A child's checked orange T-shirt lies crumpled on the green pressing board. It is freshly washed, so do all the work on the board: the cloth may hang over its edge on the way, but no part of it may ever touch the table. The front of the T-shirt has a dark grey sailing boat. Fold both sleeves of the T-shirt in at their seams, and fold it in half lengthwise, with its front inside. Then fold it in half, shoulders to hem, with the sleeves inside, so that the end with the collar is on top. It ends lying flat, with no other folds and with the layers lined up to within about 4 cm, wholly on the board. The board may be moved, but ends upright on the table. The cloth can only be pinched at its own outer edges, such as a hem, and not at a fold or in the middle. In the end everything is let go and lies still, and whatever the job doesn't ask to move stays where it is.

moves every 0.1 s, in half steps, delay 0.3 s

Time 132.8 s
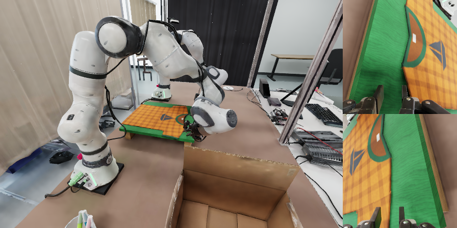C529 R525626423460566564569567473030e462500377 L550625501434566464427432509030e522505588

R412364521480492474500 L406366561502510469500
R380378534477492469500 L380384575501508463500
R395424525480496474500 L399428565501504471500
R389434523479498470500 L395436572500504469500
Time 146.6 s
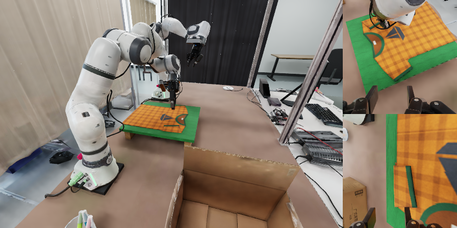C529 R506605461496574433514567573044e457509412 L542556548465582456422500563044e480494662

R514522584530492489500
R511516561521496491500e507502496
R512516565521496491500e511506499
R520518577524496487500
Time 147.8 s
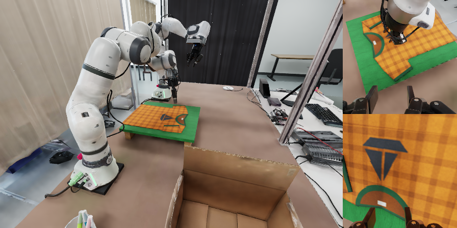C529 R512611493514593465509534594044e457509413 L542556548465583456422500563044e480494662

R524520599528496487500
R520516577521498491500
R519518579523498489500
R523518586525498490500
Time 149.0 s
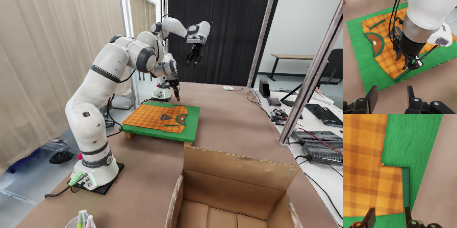C529 R519619523527596495503504600044e461517419 L542556548465583456422500563044e480494662

R511522513505504495500
R510522511505504495500
R510522511505504497500
R508522508505504497500
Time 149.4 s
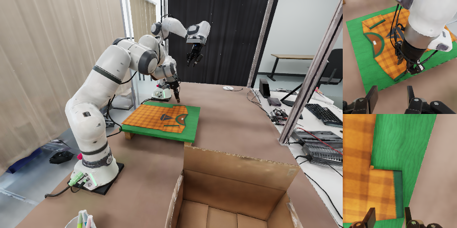C529 R519623525528596497502502600044e462520420 L542556548465583456422500563044e480494662

R508522508505504497500
R508516508505504495500
R508510508505504495500
R506504508503504495500
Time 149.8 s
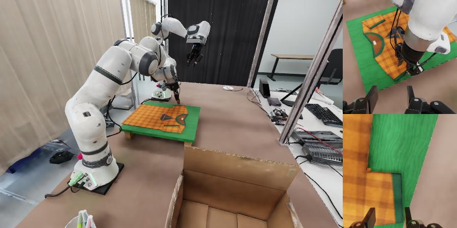C529 R519626526527596497502502600044e463521421 L542556548465583456422500563044e480494662

R506502508503504497500
R506500508503504497500
R507500506
R505500505
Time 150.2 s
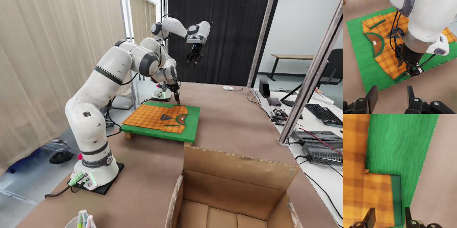C529 R519627526528596498503502600044e463522421 L542556548465583456422500563044e480494662

R503502503
hold
hold
hold
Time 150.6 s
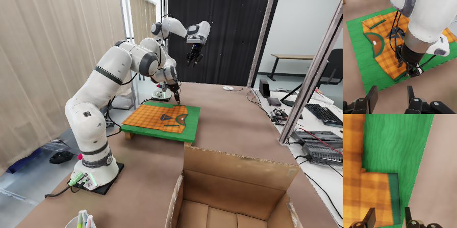C529 R520627527529596498504501600044e463522422 L542556548465583456422500563044e480494662

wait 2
R500510502
R499520504500498500500
R499530506
R498536508
R499530506
R499522504
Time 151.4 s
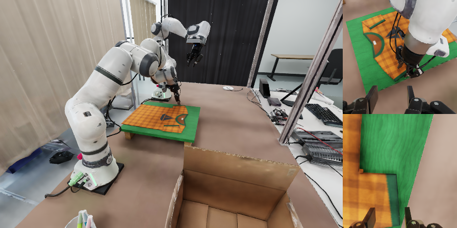C529 R520629527529596498504500600044e463523422 L542556548465583456422500563044e480494662

R501510502502498500460
R502504500502498500460
R500504500502498500460
R499508498500500500469
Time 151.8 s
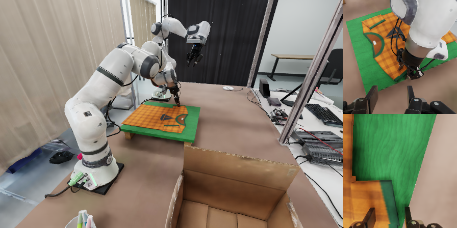C529 R520633528529596499503501600043e464525424 L542556548465583456422500563044e480494662

R497508495500500502479
R493508494500500502488
R493506494500500502488
R493506494500500502488
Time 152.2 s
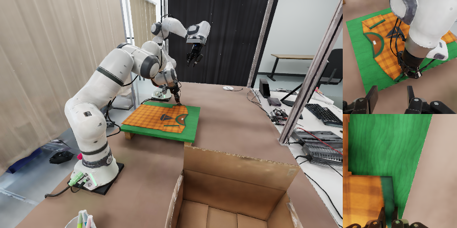C529 R521632528530595500503499600012e464525424 L542556548465583456422500563044e480494662

R492484492514500495490
R493462488528500488490
R491442479541502484490
R489426460545504478490
R488414441545508476490
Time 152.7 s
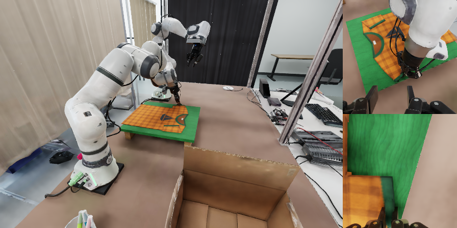C529 R521632529531595503503496600012e464523423 L542556548465583456422500563044e480494662

R487408431545510476490
R482412423547510479490
R480420423544512480490
R481436435532510488490
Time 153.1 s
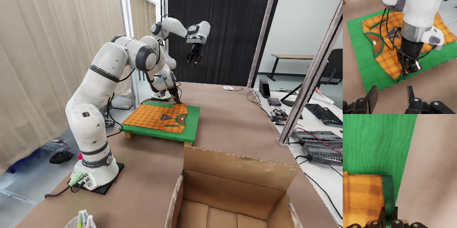C529 R520627529539588525503472596012e461515416 L542556548465583456422500563044e480494662

R484444450528510488490
R488450466523508489490
R491454471526508488490
R496454476525508490490
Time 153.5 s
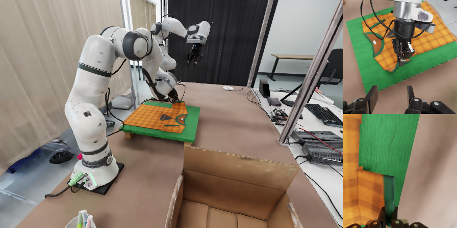C529 R519621520547578541503452588012e455505409 L542556548465583456422500563044e480494662

R499458473530508489490
R501456480530508489490
R501458473538508487490
R502464468547512485490
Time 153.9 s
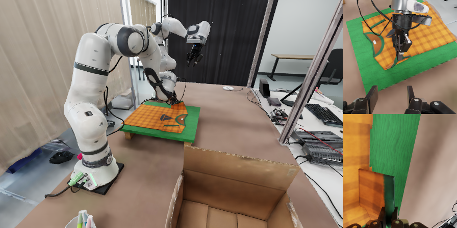C529 R516620515550572548504442582012e452503407 L542556548465583456422500563044e480494662

R501468463554512483490
R497476462556512483490
R491484461555510485490
R487492464541510492490
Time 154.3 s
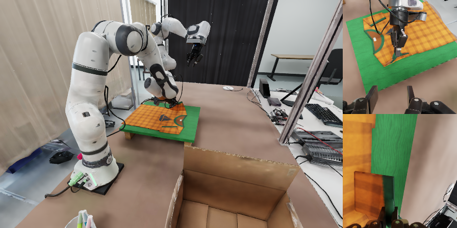C529 R515620511553564556505432573012e452501405 L542556548465583456422500563044e480494662

R489492468532510496490
R499474489522508495517
R506460508517504492517
R510452519515500491517
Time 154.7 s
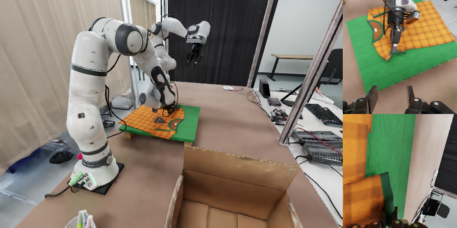C529 R514625503560548565507417555012e452500401 L542556548465583456422500563044e480494662

R511450523513500491508
R501444511507500496500
R494434500502500500500
R486428490498500508500
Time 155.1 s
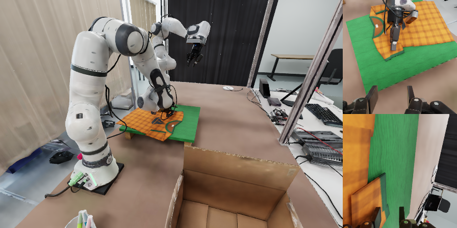C529 R513627500561546565510415551029e453499399 L542556548465583456422500563044e480494662

R479424478493500511500
R486400484487502519508
R492382492479504528508
R500378506476502531514
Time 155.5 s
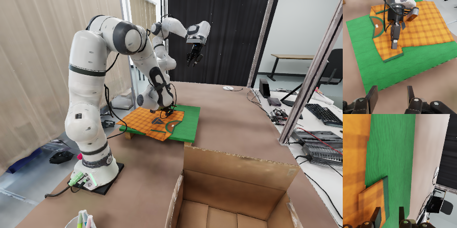C529 R511625499559549565513416552028e451498398 L542556548465583456422500563044e480494662

R508394517482498520507
R508424518486496515506
R505446520489494512500
R505460522492494508500
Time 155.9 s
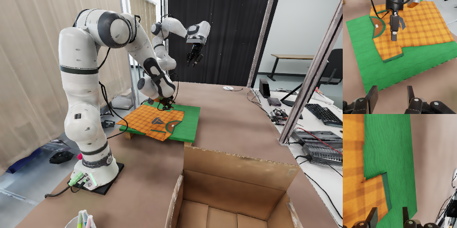C529 R508614495551566556528426561041e444493393 L542556548465583456422500563044e480494662

R497466526492492506500
R494474523493490504500
R500480516490488506500
R499478520491488504500
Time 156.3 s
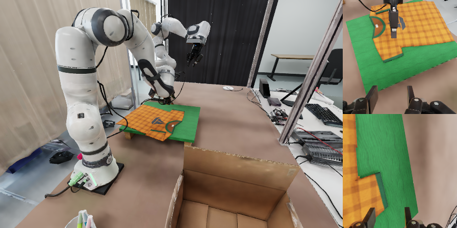C529 R508608497544574552535433565044e442492392 L542556548465583456422500563044e480494662

R502478517491488504500
R502482507488486505500
R501486496489488503500e494492474
R499498496482484508500e509496471
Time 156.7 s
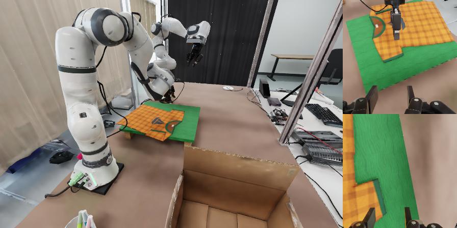C529 R507608501538578550538437568044e442492392 L542556548465583456422500563044e480494662

R499500496481486510500
R491506512477480519500
R484512531473476526500
R482512547473474534500
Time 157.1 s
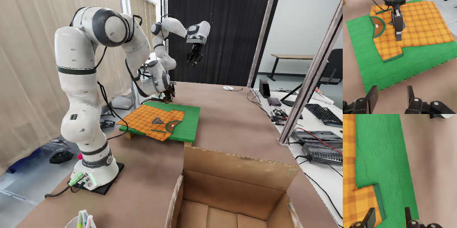C529 R506607502531582549538442572044e443492390 L542556548465583456422500563044e480494662

R485508560474472539500
R485508566475472541500
R487508569476472546500
R482510572476472546500
